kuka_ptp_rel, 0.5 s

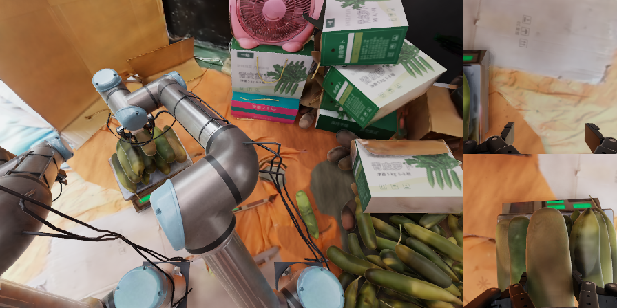R joints 128 -45 61 -106 -90 7, 534 353 289, -1 0 -100, -51 86 0, 55. L joints 130 -73 112 -130 -91 8, 325 661 260, 0 0 -100, -52 86 -1, 87. Camera 26 -18 1126, 45 2 -89, 0 -100 -2

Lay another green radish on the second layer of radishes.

R: PTP_REL {A1 0.03, A2 2.64, A3 3.63, A4 -6.67, A5 0.02, A6 -0.37}
R: GRIP(14.4)
L: GRIP(87.4)
